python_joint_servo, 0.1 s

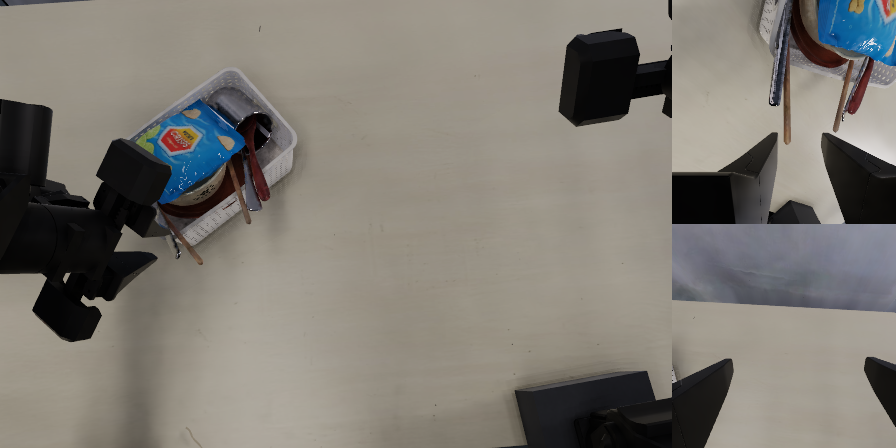R joints 0 70 75 -45 -1 0, 351 -298 352, 77 1 -64, 1 -100 -1, 86. L joints -15 88 75 -64 21 -64, 288 158 193, 12 -41 -90, 71 -60 37, 28. Camera 122 -5 769, 26 -4 -96, -17 -99 0
right.servo_j([-0.005, 1.218, 1.305, -0.788, -0.011, 0.001])
right.gripper.move(0.086)
left.servo_j([-0.259, 1.527, 1.307, -1.113, 0.374, -1.119])
left.gripper.move(0.028)

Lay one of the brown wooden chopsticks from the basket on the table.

left.servo_j([-0.291, 1.525, 1.256, -1.056, 0.358, -1.148])
left.gripper.move(0.019)
